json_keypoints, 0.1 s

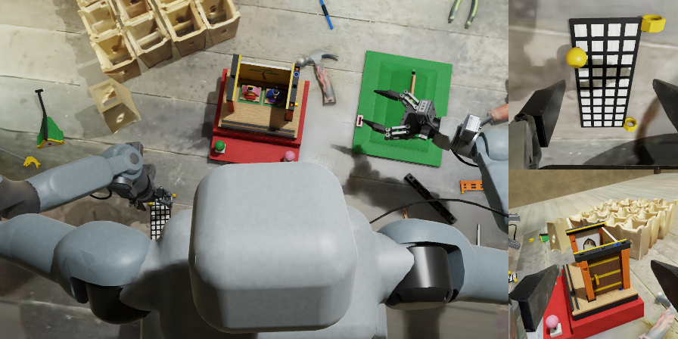R 368 -270 297, 43 88 -19, 89 -45 -9, 80. L 168 280 39, -25 -12 -96, 2 -99 12, 73. Camera 13 18 1544, 17 -1 -99, -3 -100 0
{"right": {"points": [316.5, -375.9, 320.2, 323.6, -247.4, 301.8, 412.6, -292.8, 292.5]}, "left": {"points": [198.1, 293.9, 154.6, 169.2, 233.7, 44.6, 167.6, 326.3, 33.8]}}

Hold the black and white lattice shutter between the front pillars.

{"right": {"points": [316.5, -376.0, 320.4, 323.6, -247.5, 302.0, 412.7, -292.9, 292.7]}, "left": {"points": [195.1, 294.5, 147.7, 166.2, 234.1, 37.5, 164.6, 327.9, 27.0]}}
